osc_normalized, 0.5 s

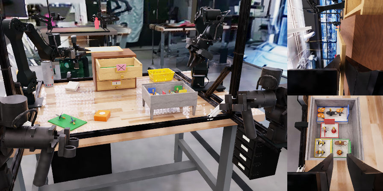R -218 -292 215, 3 52 -85, 100 -5 0, 18. L 198 134 224, -1 -100 0, 0 0 -100, 5. Camera -1255 228 503, 90 -26 -36, -27 -96 0

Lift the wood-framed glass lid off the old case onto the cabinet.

[0.000, 0.000, 0.000, 0.000, 0.000, 0.000, 0.55, 0.012, 0.002, -0.061, 0.000, 0.000, 0.000, 1.00]
